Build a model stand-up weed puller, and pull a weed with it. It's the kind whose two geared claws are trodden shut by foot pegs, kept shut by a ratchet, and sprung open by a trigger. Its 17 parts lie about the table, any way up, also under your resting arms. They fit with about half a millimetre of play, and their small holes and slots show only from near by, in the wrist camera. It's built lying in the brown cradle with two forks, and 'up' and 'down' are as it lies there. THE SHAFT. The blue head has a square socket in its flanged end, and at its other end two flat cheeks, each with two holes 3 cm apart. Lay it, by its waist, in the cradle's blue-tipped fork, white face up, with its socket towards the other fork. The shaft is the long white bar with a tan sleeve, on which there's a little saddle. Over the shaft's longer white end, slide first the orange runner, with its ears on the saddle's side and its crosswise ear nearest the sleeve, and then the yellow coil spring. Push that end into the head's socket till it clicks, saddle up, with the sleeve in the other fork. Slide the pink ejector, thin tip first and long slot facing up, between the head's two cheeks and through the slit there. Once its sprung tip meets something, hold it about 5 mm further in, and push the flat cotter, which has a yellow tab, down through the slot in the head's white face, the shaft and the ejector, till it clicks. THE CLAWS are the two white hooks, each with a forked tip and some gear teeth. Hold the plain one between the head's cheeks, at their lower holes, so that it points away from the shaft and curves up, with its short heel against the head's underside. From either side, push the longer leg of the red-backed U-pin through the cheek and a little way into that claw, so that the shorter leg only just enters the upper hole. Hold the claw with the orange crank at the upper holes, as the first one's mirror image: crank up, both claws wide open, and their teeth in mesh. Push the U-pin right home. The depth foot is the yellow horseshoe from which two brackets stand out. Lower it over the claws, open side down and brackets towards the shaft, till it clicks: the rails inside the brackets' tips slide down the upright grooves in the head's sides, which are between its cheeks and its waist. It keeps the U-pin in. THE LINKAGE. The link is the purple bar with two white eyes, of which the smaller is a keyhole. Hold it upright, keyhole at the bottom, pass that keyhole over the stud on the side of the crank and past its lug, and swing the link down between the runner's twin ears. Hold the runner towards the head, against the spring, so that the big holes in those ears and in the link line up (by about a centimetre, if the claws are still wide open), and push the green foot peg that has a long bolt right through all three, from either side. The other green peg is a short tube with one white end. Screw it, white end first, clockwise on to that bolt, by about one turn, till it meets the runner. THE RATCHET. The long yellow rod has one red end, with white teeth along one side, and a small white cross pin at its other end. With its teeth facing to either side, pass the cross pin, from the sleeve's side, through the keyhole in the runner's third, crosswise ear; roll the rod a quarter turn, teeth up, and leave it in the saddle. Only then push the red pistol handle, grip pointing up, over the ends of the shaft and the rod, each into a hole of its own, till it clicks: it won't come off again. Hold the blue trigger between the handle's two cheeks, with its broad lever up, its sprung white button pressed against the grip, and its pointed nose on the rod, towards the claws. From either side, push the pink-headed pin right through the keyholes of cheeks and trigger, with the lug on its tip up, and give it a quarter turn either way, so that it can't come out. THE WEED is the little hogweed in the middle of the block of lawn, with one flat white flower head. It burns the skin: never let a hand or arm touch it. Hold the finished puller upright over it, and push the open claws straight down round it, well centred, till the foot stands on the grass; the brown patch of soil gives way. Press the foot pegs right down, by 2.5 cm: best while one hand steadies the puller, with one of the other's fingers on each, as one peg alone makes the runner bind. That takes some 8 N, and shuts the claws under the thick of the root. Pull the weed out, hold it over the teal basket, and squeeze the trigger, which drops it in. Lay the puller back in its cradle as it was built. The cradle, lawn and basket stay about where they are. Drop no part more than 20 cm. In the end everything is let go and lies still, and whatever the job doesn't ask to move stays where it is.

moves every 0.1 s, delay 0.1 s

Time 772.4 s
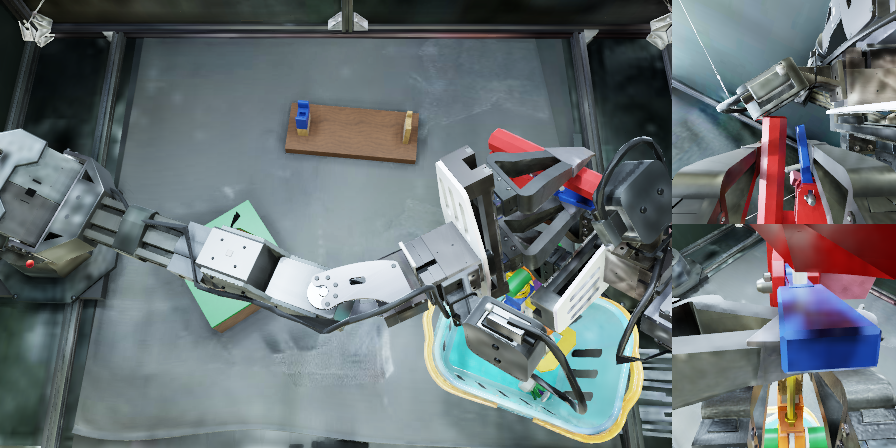C572 R539627293439547564573501568019 L549601289589489543472411535034

L500500500500500500528
L500500500499500500519
hold
hold
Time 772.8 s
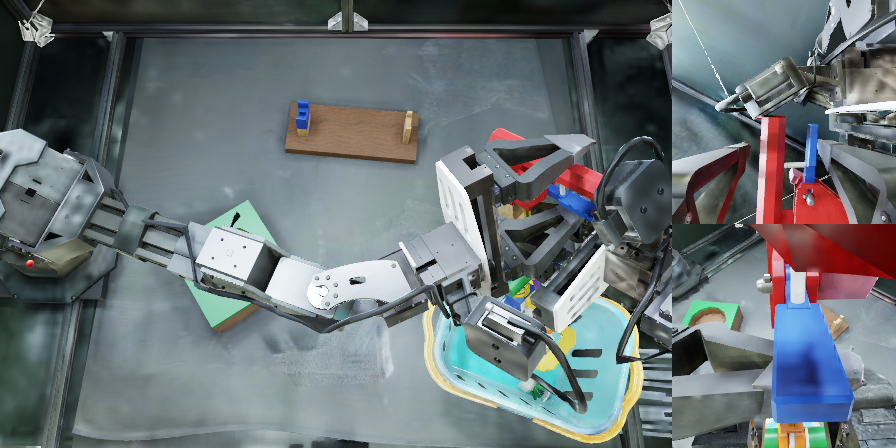C572 R539627293439546564573501568019 L549601289589489543472411536060

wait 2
L500500499
L500500499
L500502499
L501502499
L491504493
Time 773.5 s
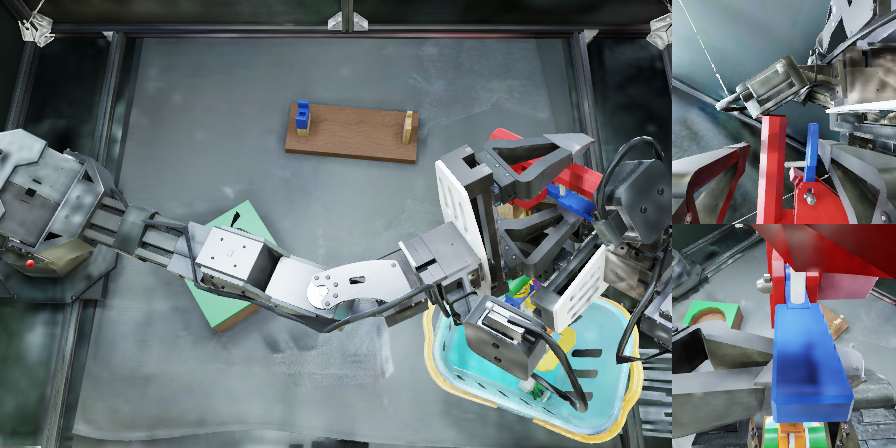C572 R539627293439546564573501568019 L548601290589489544472411536060

L482506489
L474505486
L471504481
L471502481
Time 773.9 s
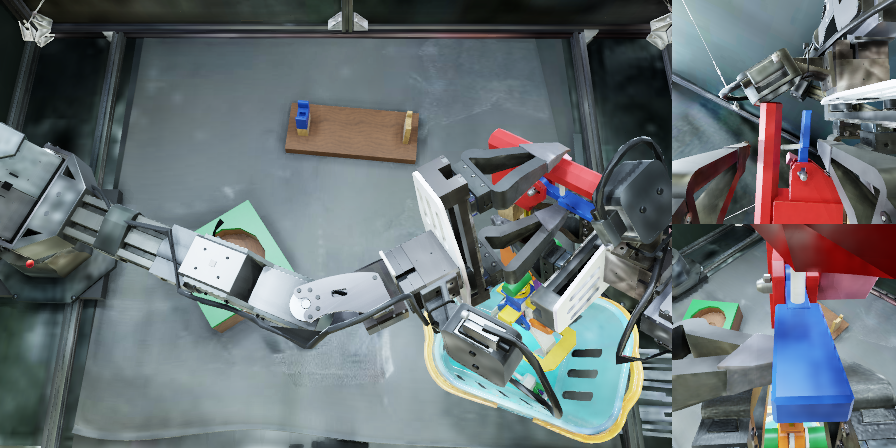C572 R539627293439547564573501568019 L543603288589490545472411536060

L474500484
L478500487
L486500491
L488500493
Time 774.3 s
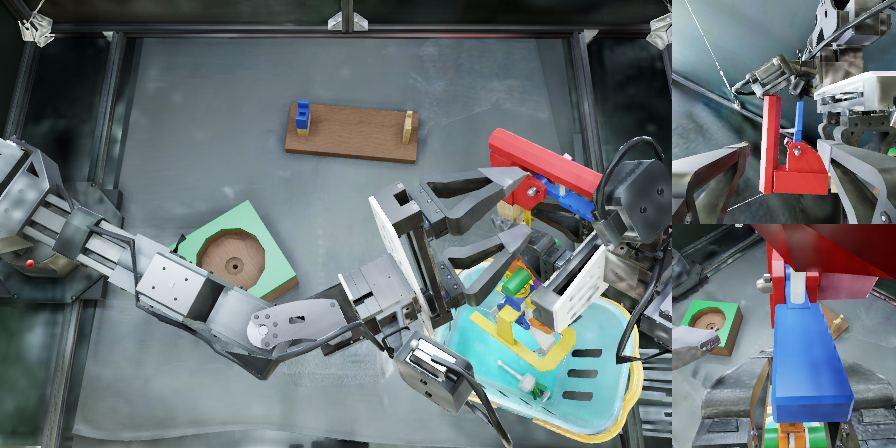C572 R539627293439547564573501568019 L536604284589490544472411536060

L488500493
L488500492
L488499491
L489500491
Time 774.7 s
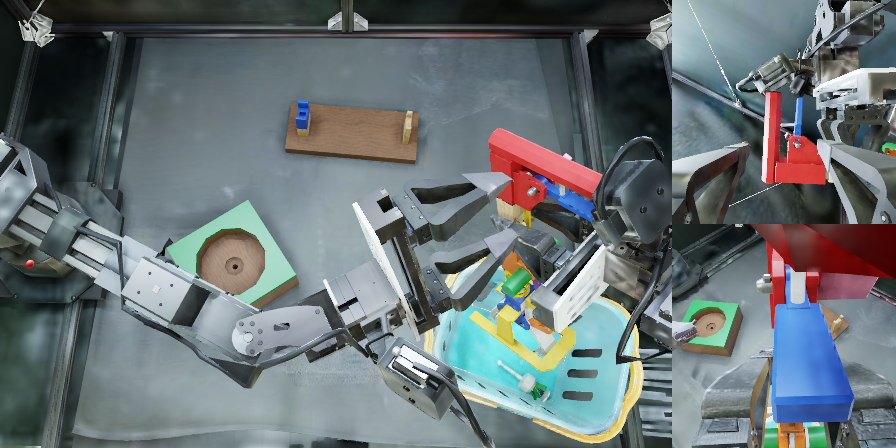C572 R539627293439547564573501568019 L533604283589490545472411535060

L488499492
L490501493
L493500495
L495500496
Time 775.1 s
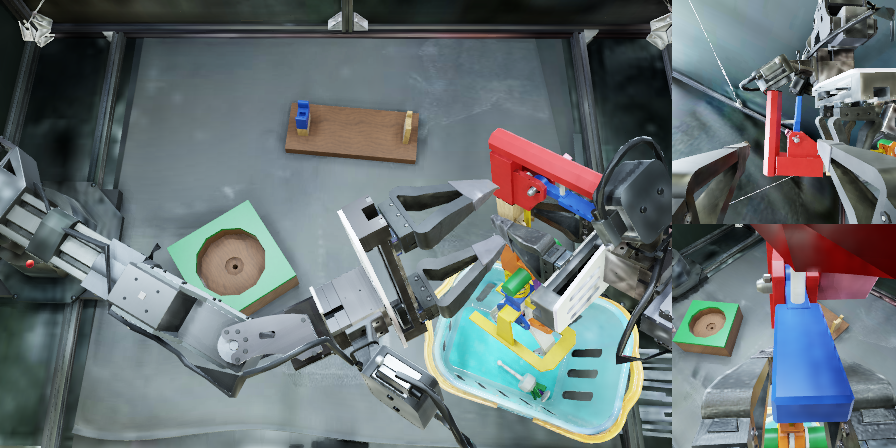C572 R539627293439547564573501568019 L531605282589490545472411535060

L496500496
L496499496
L497498496
L498499497
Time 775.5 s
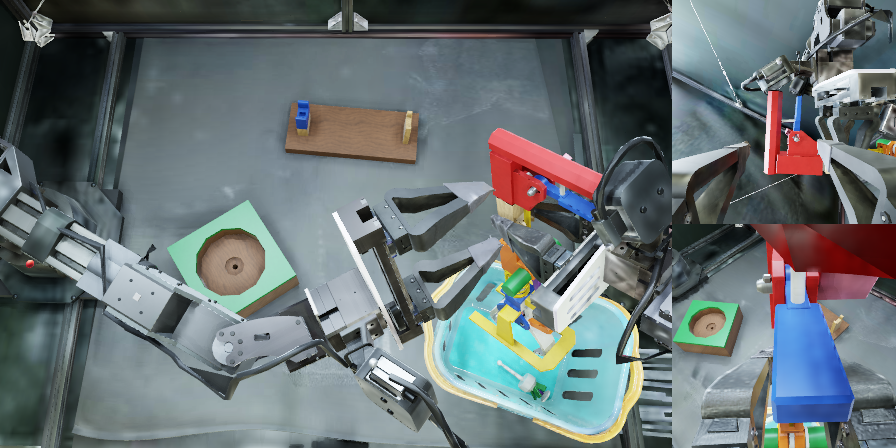C572 R539627293439547564573501568019 L530604281589489544472411536060

hold
hold
hold
L500501498
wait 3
L487502494501501501500
L473503486
L475501487
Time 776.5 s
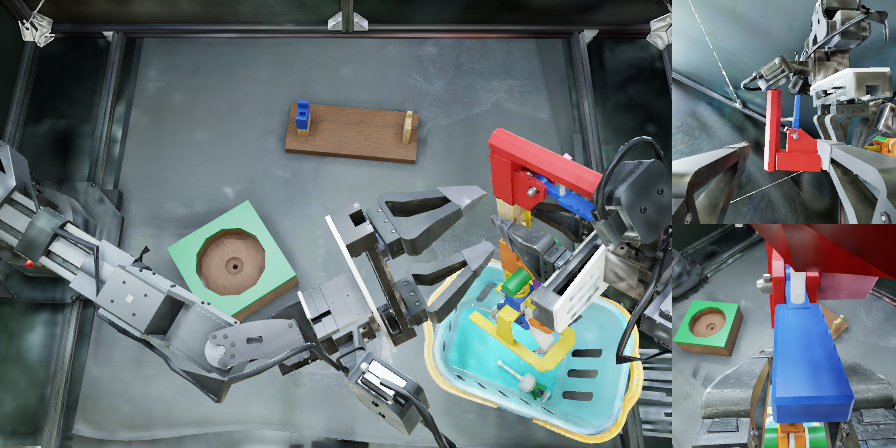C572 R539627293439547564573501568019 L527605280589490544473411535060

L473500486501506502500
L469501488503509505500
L467500489503511506500
R499489502 L465504486504512506500
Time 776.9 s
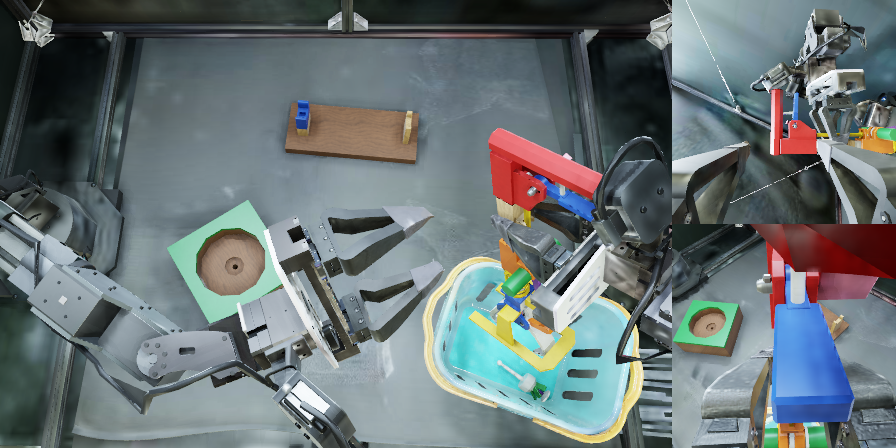C572 R539627293439547564573501568019 L516604275593492537478409536060

R498479505 L464508486504513506500
R498474506 L465510488504513507500
R497472509498502500490 L465513489504513507500
R496471511496504500490 L464516490504513506500
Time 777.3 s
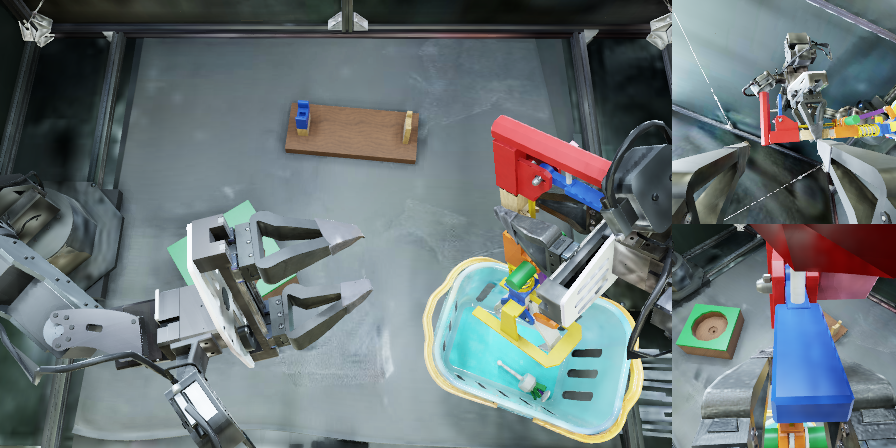C572 R538621294439547564573501569019 L502604271598496522489407535060

R495471512495505500490 L464519490505513506500
R493484511493507500490 L464522491505513506500
R492497511492509500490 L465525491505513506500
R492504510491511499490 L466526492505513506500
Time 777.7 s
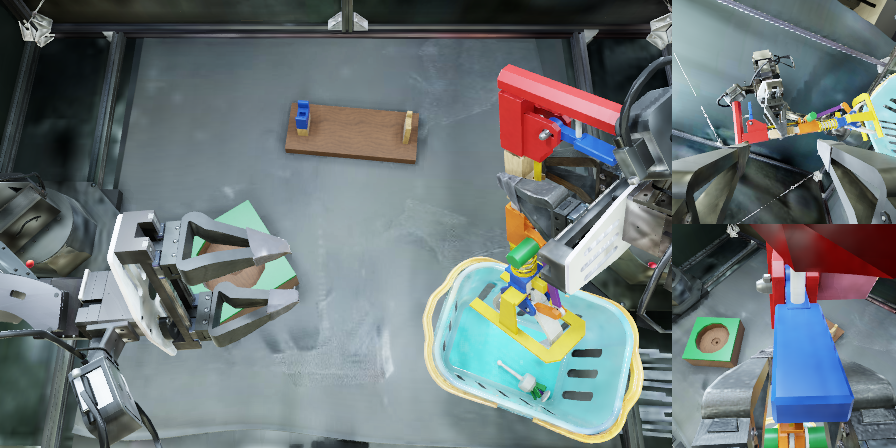C572 R537613299443550565577506563019 L487608269600500506498405532060

R494504507493508499490 L478521493504509505500
R494507506492508499490 L479524494504508505500
R493509506491509500490 L475529494505510505500
R492511508490511500490 L470532492505512505500
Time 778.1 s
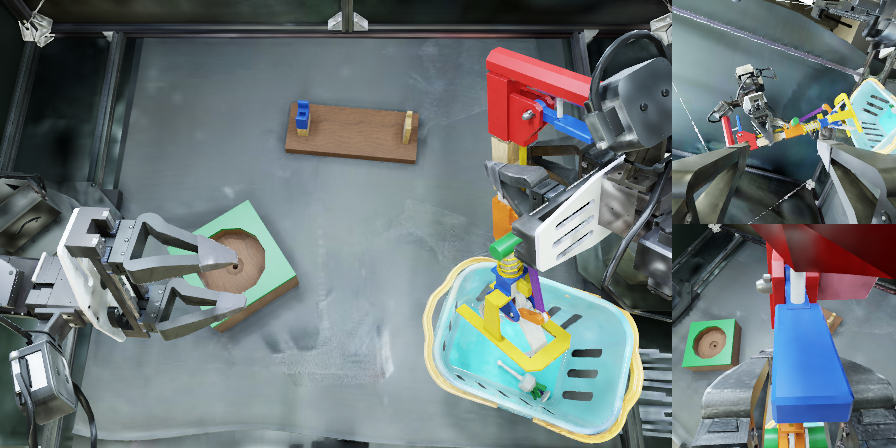C572 R534614302450556566584511554019 L476613269600504494505404529060

R494508506493508500490 L479526493504509504500
R493510508492509500490 L480528494505509504500
R491513510489512500490 L477532494505510505500
R492511509491511500490 L483528493504508504500
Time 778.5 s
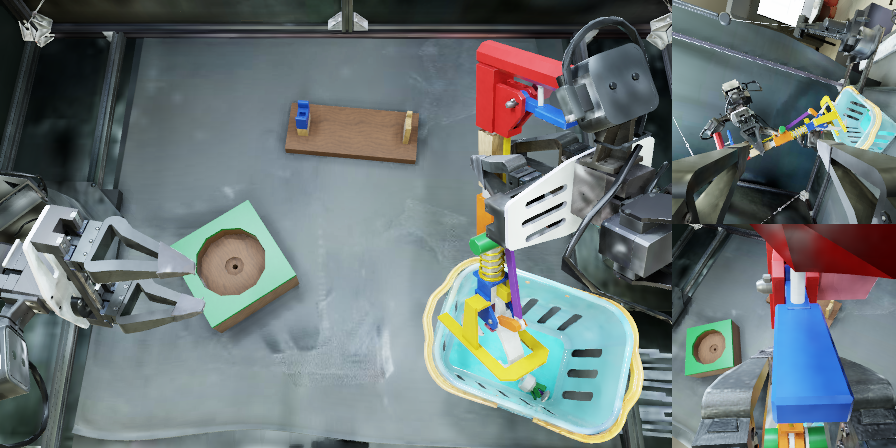C572 R532617305458563565589516542019 L466619268598506482510404525060

R491511511490512501490 L494519494503504504500
R491513511488514502490 L502514494503501503500
R490516514486517502490 L504512495503500503500
R489518516485518502490 L504511495503500503500
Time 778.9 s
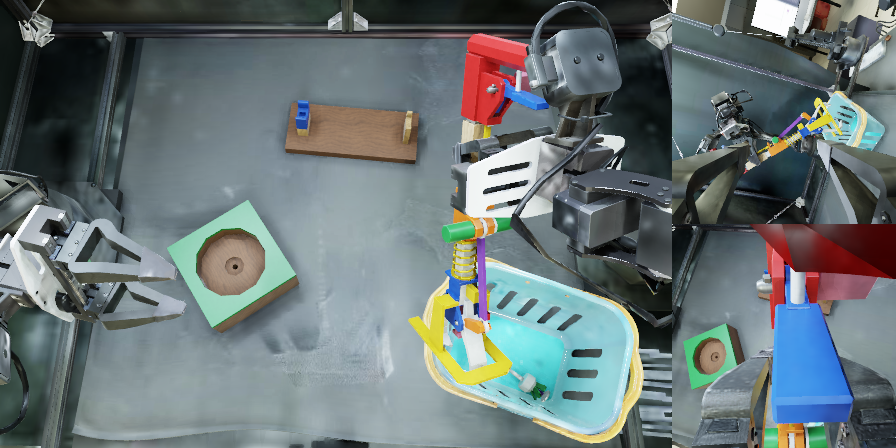C572 R529622309467570563594522524019 L462622268597507477513404524060

R489518516485518502490 L504511495503500503500
R489519516486518503490 L504511494503501503500
R489520517486518503490 L505510495503500503500
R489521516486518503490 L505511495503500502500
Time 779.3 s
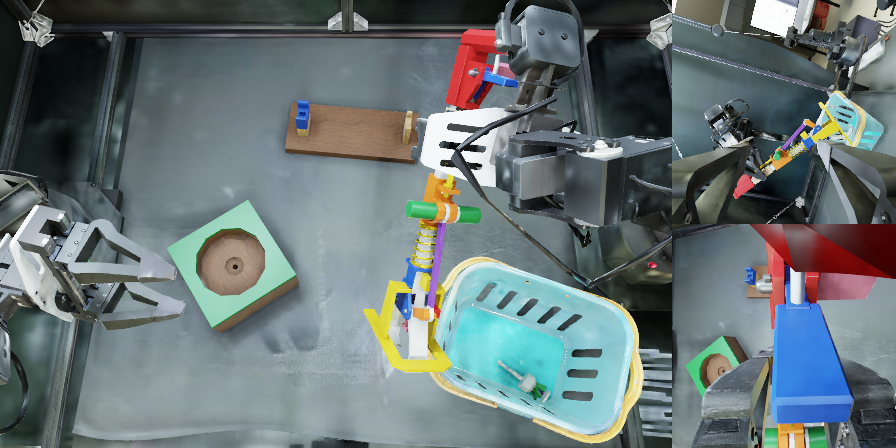C572 R526628316479579557596527498019 L461622268597508477513404524060

R490522517487518504490 L505510495502500502500
R491522517487519504490 L505511495502500503500
R492522516487519504490 L505511495502500503500
R493523517487519504490 L505511495503500503500
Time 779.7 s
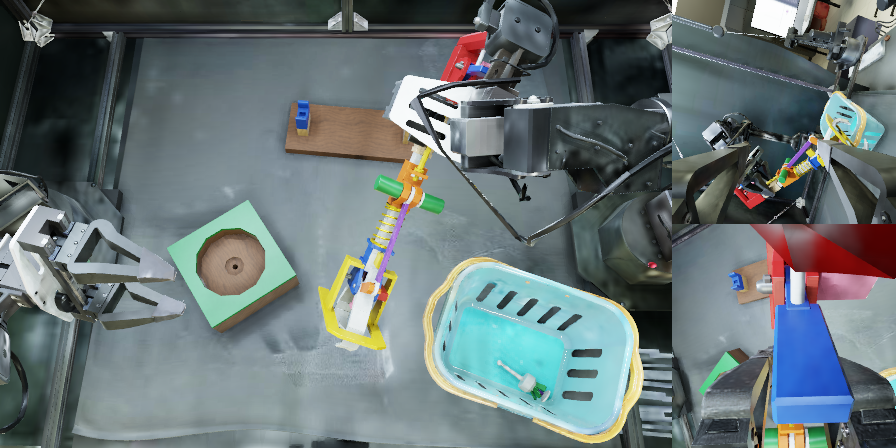C572 R523636323488586549591529471019 L461622268597507477513404524060

R493523517487519504490 L505510495503500503500
R494522517487519504490 L505510495503500503500
R495523517488519503490 L505510495502500502500
R496522517488519504490 L505509495
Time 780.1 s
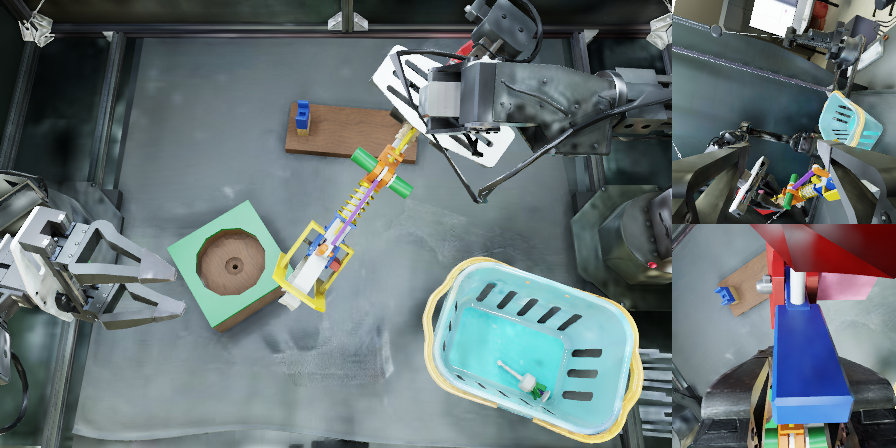C572 R521644330495592539580528446019 L461623268597508477513404523060

R497521517488519504490 L505510495502500502500
R498521516488519504490 L505510495502500503500
R499522516488520503490 L505511495502500503500
R499522516489520503490 L505510495502500503500
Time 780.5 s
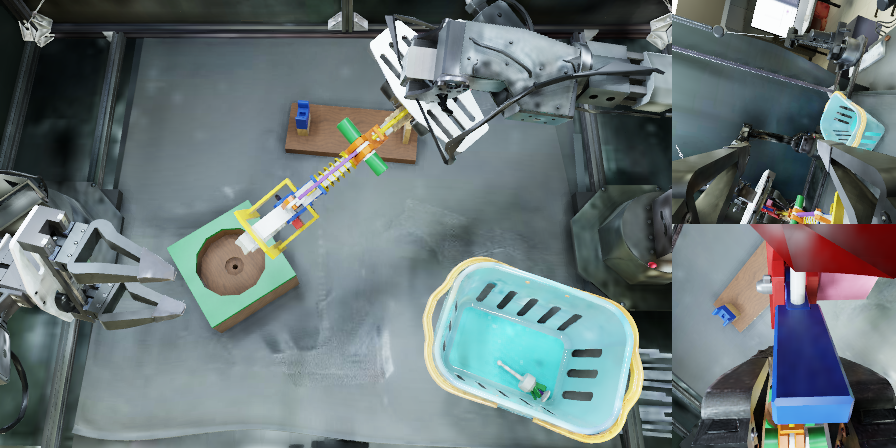C572 R520651337498596529562524426019 L461622268597507477513404524060

R500522516489520503490 L505510495503500503500
R501520516489520503490 L505510495503500503500
R502520515488520503490 L505510495503500502500
R502519516488520503490 L505509495502500502500
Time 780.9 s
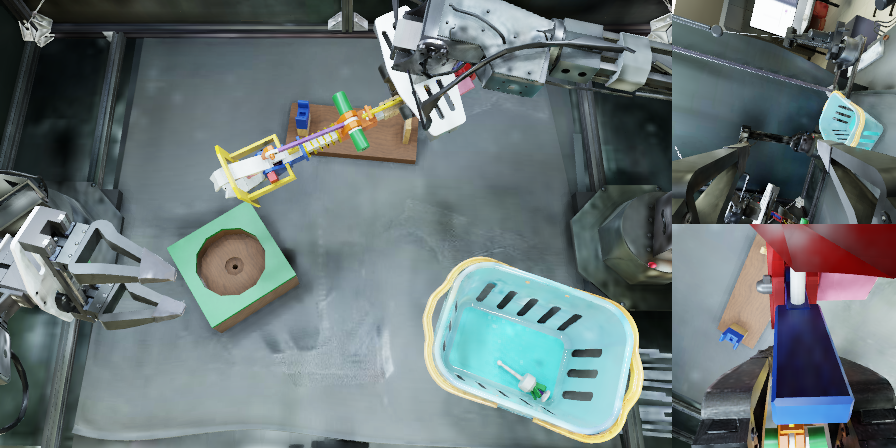C572 R520658344499598518540517410019 L461623268597508477513404523060

R502519516489520503490 L505509495502500502500
R502518515489521503490 L505510495502500503500
R502519516489521504490 L505510495502500503500
R502521517489521504490 L505510495502500503500
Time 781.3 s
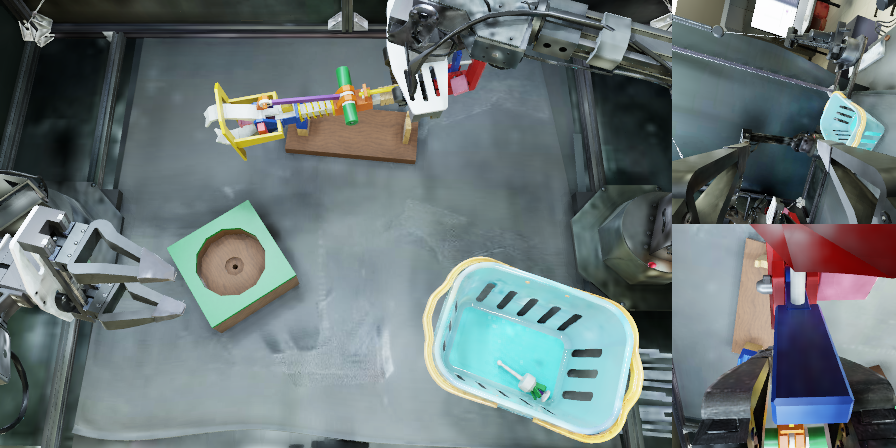C572 R521665351499600508516508402019 L461622268597507477513404523060

R502528517491517503490 L505510495502500502500
R501532515492512502490 L505510495502500502500
R500530510494509502490 L505510495503500503500
R500527506495505502490 L505510495503500503500
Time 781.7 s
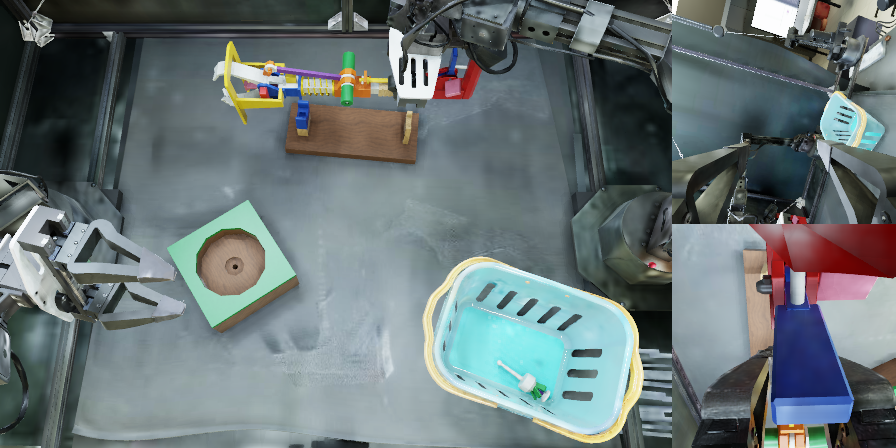C572 R521674358497600500497500400019 L461622268597507477513404524060

R500523503497503502490 L505510495502500503500
R501519501497501501490 L505510495502500502500
R501512499 L505510495502500502500
R502510498 L505509495502500503500
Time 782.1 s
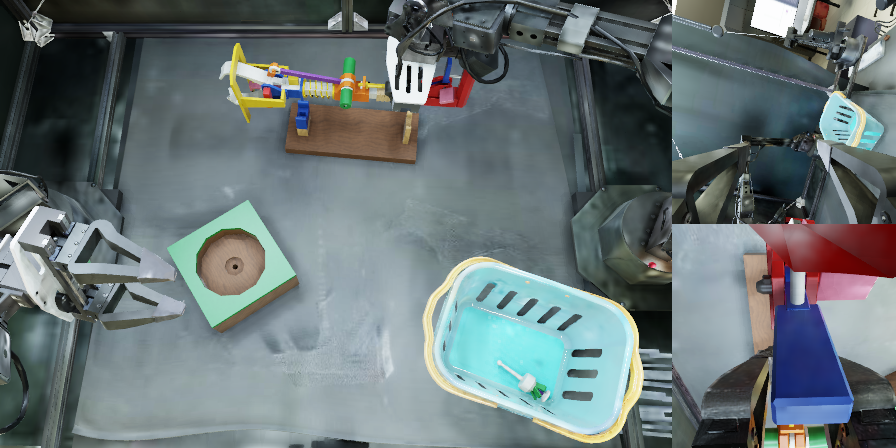C572 R521682360496600499493499400019 L461622268597507477513404523060

R501509498 L505510495502500503500
R501509499 L505510495503500503500
R501508499 L505509495503500502500
R502508499 L505509495502500502500
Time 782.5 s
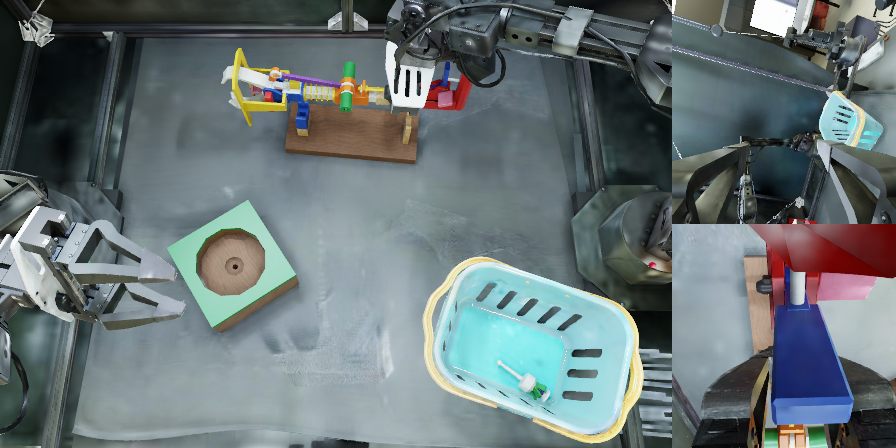C572 R521685361497600499494498400019 L461623268597508477513404523060

R502508498 L505509495502500502500
R502507498 L505510495502500503500
R501504498 L505510495502500503500
R501502497 L505510495502500503500
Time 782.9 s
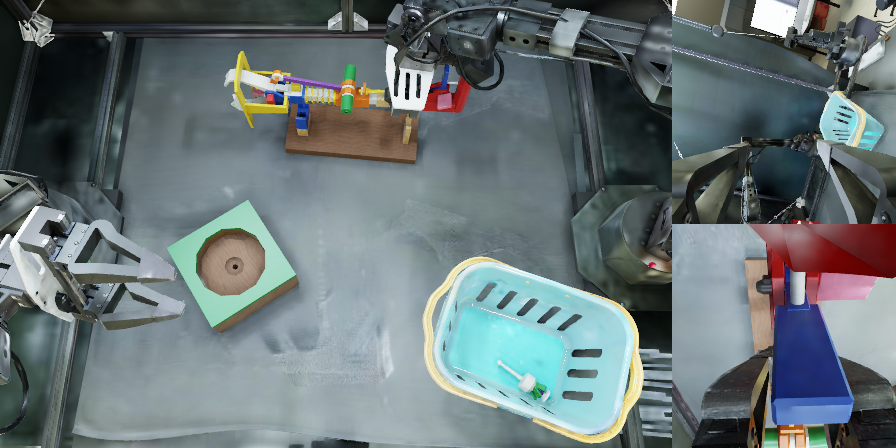C572 R522688361497600499494498400019 L461623268597507477513404524060

R501501496 L505509495503500502500
R501500496 L505509495503500502500
R501499496 L505509495503500502500
R501499496 L505510495502500503500
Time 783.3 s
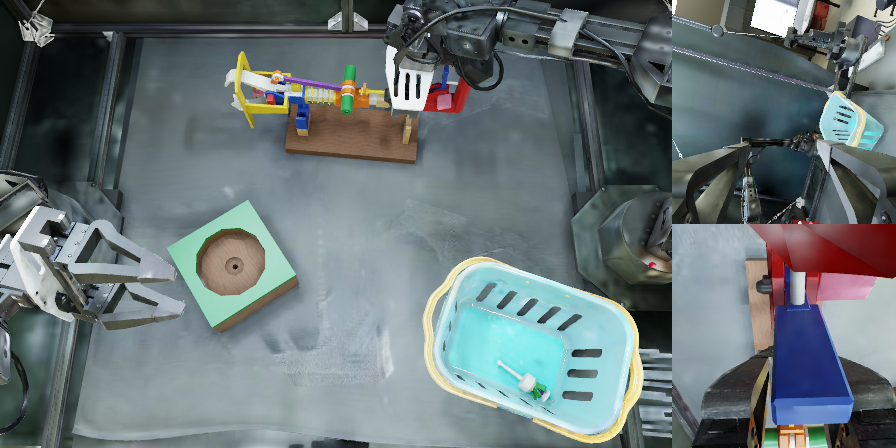C572 R522688362497600499494498400019 L461623268597507477513404523060

R501499496 L505510495502500503500
R501499496 L505509495502500503500
R501499496 L505509495503500502500
R502499498 L505509495503500502500
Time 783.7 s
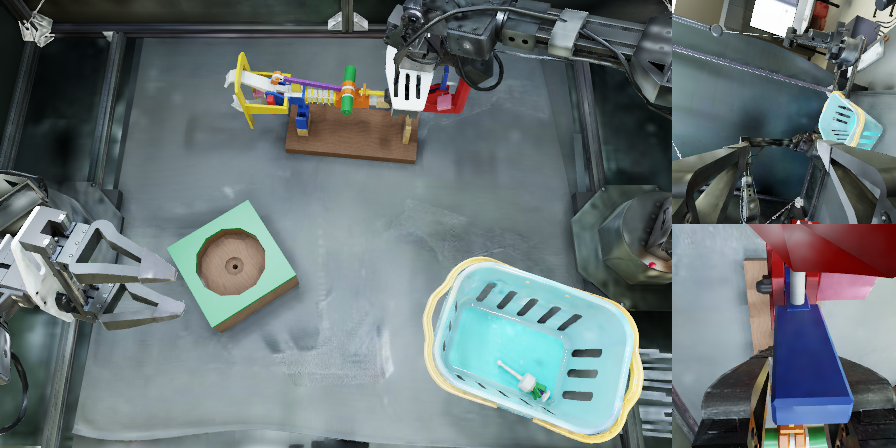C572 R522689361496600498493497400019 L461623268597508477513404524060

R501498499 L505509495503500502500
R501498500 L505509495502500502500
R500498499 L505509495502500502500
R500498499 L505510495502500503500
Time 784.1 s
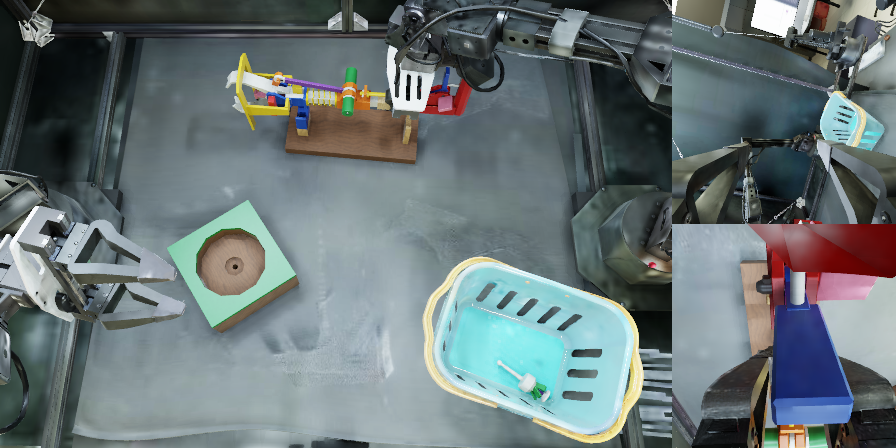C572 R522689361496600496493496400019 L461622268597507477513404523060

R499497499 L505510495502500503500
R499497499 L505510495502500503500
R499497499 L505509495503500502500
R499497499 L505509495503500502500
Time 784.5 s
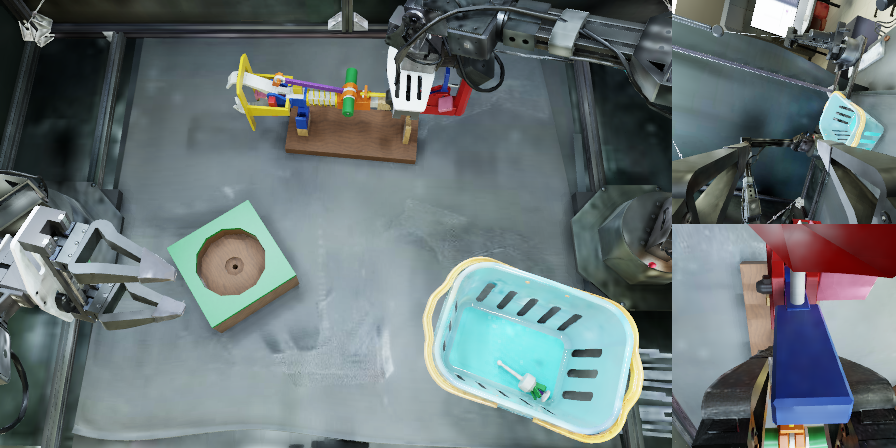C572 R522689361497600496493496400019 L461623268597507477513404524060

R499497499 L505510495503500503500
R499497499 L505510495502500503500
R500497500 L505509495502500502500
R500497500 L505509495502500502500
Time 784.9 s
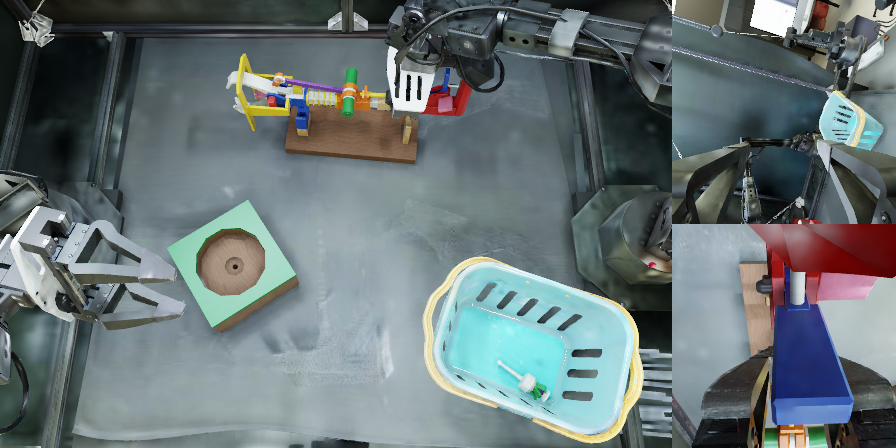C572 R522689361496600496493496400019 L461623268597508477513404523060

R500498500 L505509495502500503500
R500497500 L505510495502500503500
R499497500 L505509495502500503500
R500498500 L505509495502500502500
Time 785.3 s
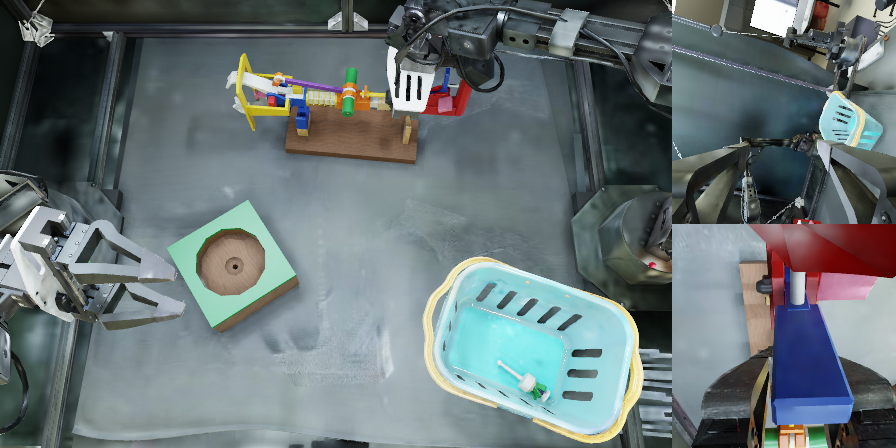C572 R522689361496600496493496400018 L461623268597508477513404524060

L505509495503500502500
L505509495503500502500
L505509495502500503500
L505509495502500503500
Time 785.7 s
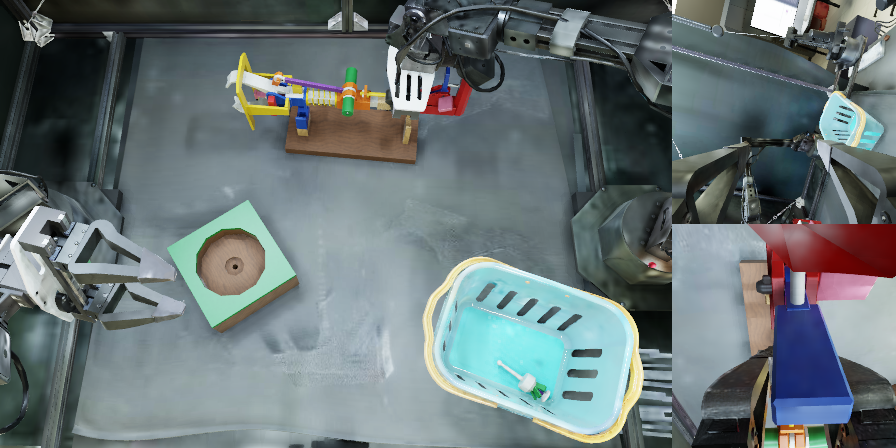C572 R522689361496600496493496400018 L461623268597508477513404524060

L505509495503500502500
L505508495503500502500
L505509495502500502500
L505509495502500502500
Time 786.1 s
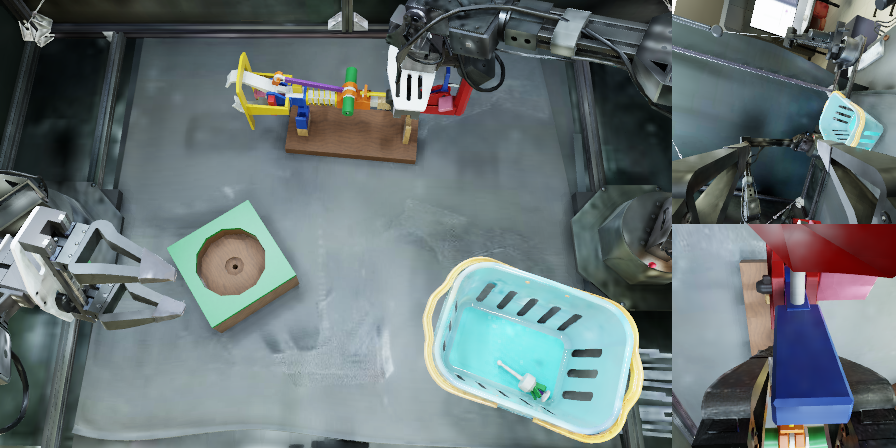C572 R522689361496600496493496400018 L461623268597508477513404523060

R500504500 L505509495502500502500
R500508500501501501490 L505510495502500503500
R500512500 L505510495502500503500
R500512500 L505510495502500503500
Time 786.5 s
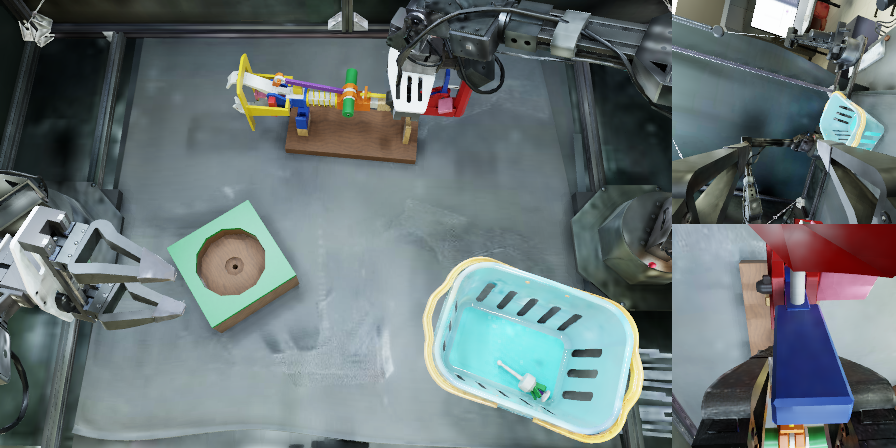C572 R522690361495600497493497400018 L461623268597507477513404524060

R500512500 L505509495503500502500
R501512500 L505509495503500502500
R501511500 L505509495503500502500
R501512500 L505510495503500503500
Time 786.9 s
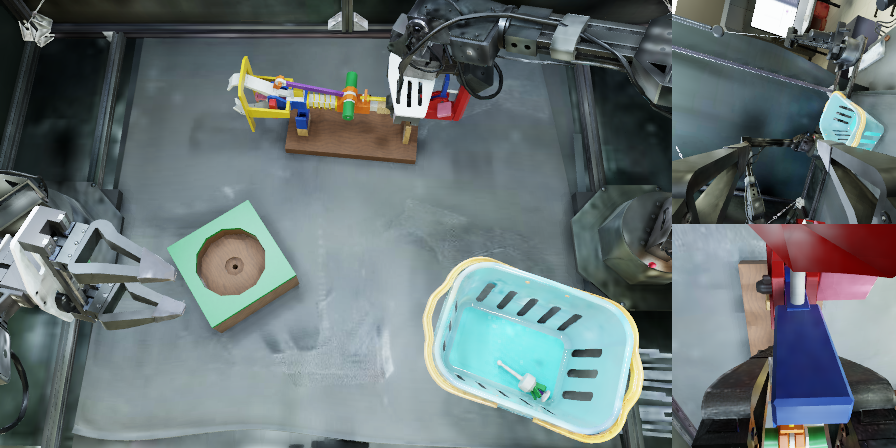C572 R522693361494600498493497400018 L461623268597507477513404524060

R501514500500502499490 L505510495503500503500
R501515500 L505510495502500503500
R501513500 L505509495
R501511499 L505508495502500502500
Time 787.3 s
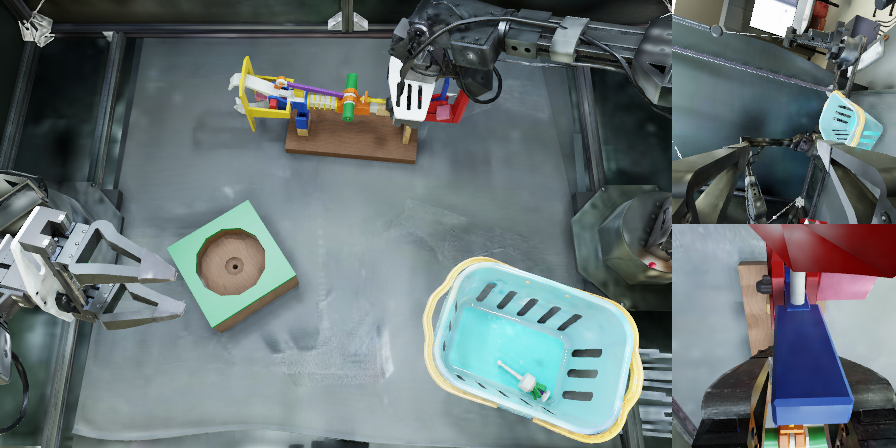C572 R522694361493600499492498400018 L461623268597508477513404523060

R501510499 L505509495502500502500
R502509499 L505509495502500502500
R502509499 L505510495502500503500
R501509499 L505510495502500503500
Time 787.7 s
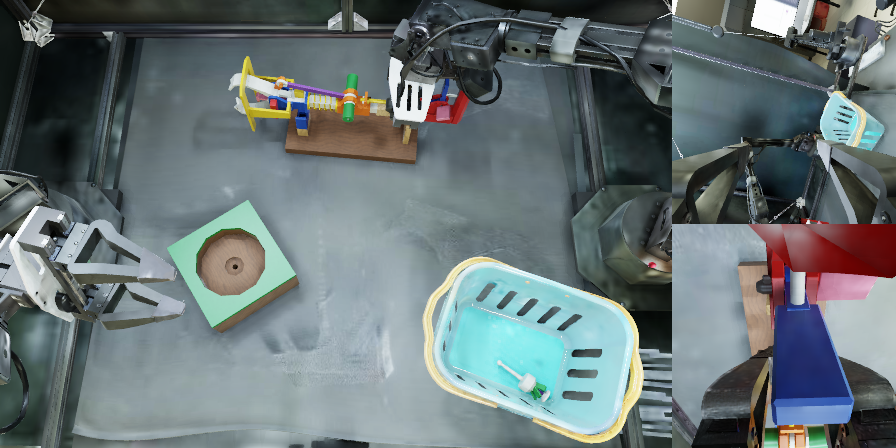C572 R522695361492600499492498400018 L461623268597507477513404523060

R501509499 L505510495502500503500
R501509499 L505509495502500502500
R501509499 L505509495503500502500
R501509499 L505510495503500503500
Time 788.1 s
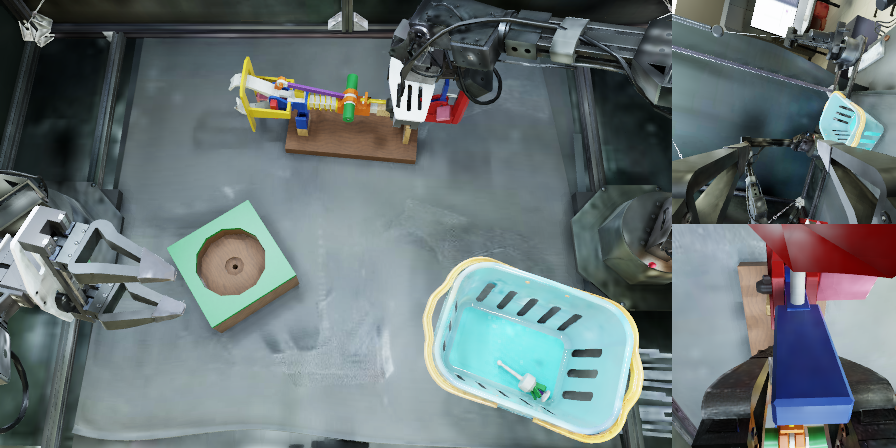C572 R522695361493600499492498400018 L461623268597507477513404524060

R501509499 L505510495502500503500
R501509499 L505509495502500503500
R501509500 L506509495502500502500
R501507499 L505509495502500502500
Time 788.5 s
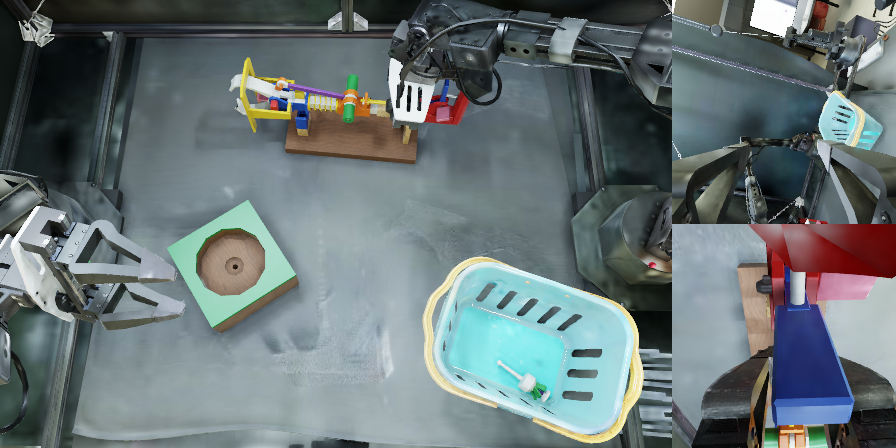C572 R522695361493600498492498400018 L461623268597508477513404523060

R500504499 L505509495502500502500
L505510495502500503500
L505510495502500503500
L505510495503500503500
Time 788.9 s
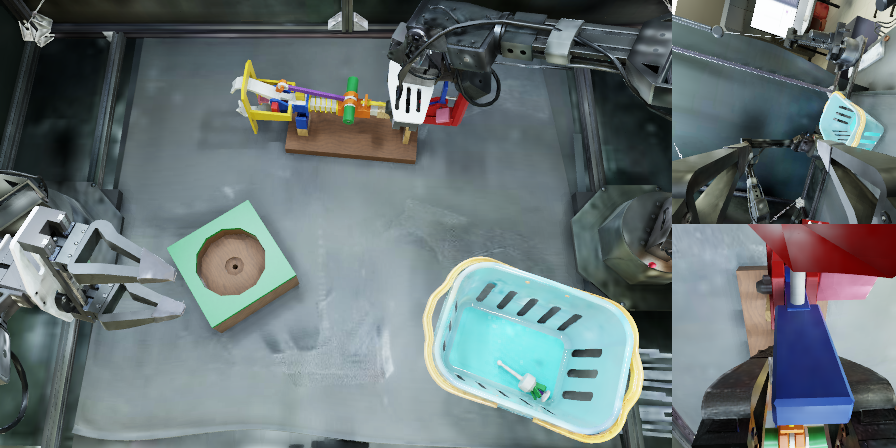C572 R522696361494600498491498400018 L461623268597507477513404524060

L505509495503500502500
L506509496503499502500
L505509495502500502500
L505510495502500503500
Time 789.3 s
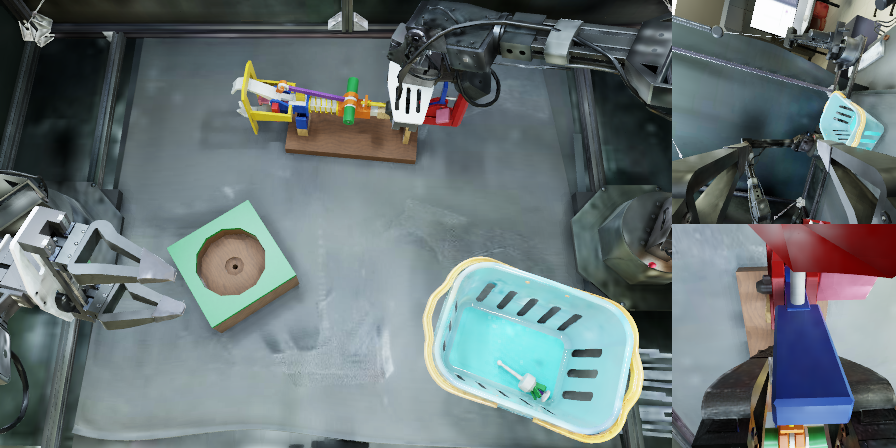C572 R522697361494600498491497400018 L461623268597507477513404523060

L505510494502500503500
L505510495502500503500
L505509495502500503500
L505509494502500502500
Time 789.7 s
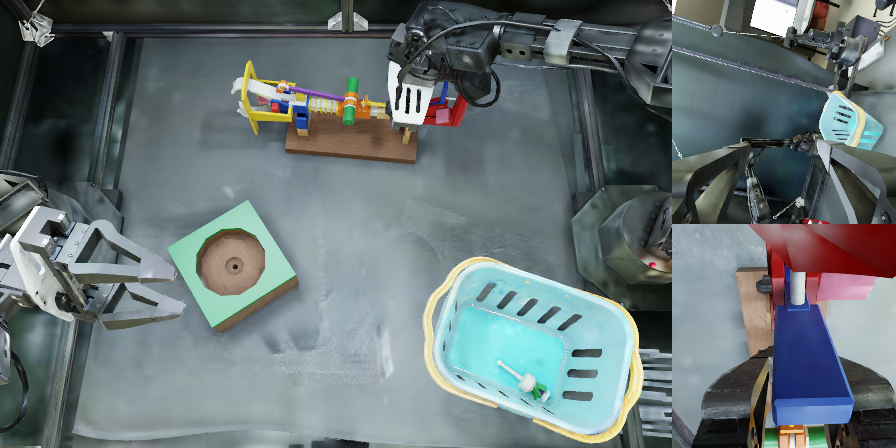C572 R522697361494600498491497400018 L461623268597508477513404523060

L505509495503500502500
L505509495503500502500
L505510494502500503500
L505510494502500503500
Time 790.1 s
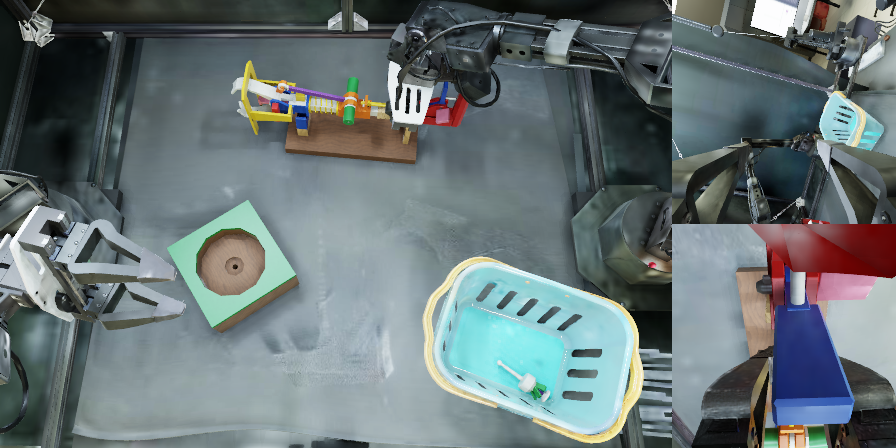C572 R522697361494600498491497400018 L461623268597507477513404524060

R500501500 L505510495503500503500
R500503500 L505509495503500502500
R500505500 L505509495502500502500
R500507500 L505509495502500502500
R500508500 L505510494502500503500
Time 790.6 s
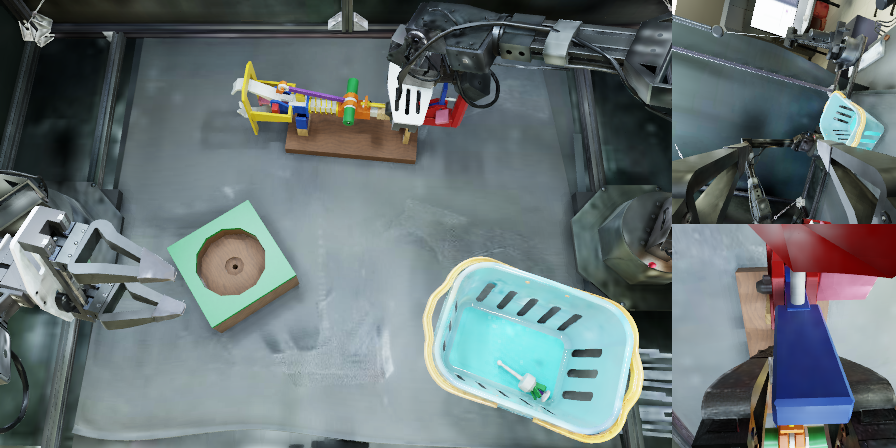C572 R522698361494600498491498400018 L461623268597507477513404523060

R500507500 L505510495502500503500
R500507500 L505510495502500503500
R500507500 L505510494503500503500
R501508500 L505509495503500502500
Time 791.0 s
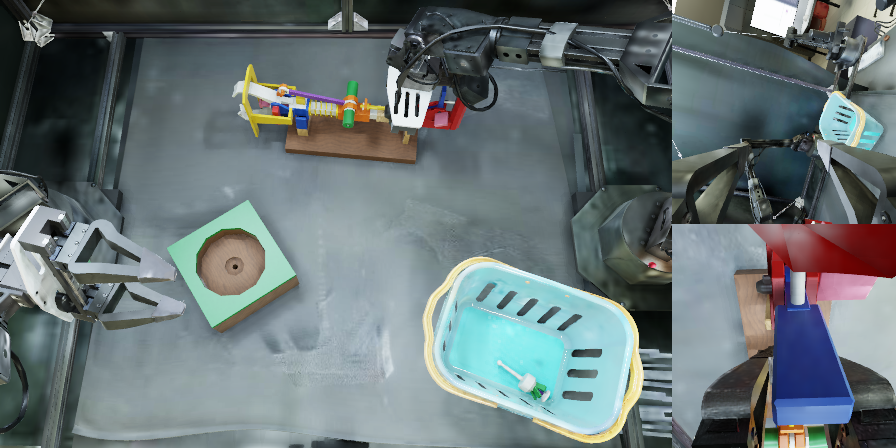C572 R522700361494600498491498400018 L461623268597508477513404524060

R500507500 L505509495502500502500
R501508499 L505509495502500502500
R501507499 L505510495502500503500
R500505499 L505510495502500503500
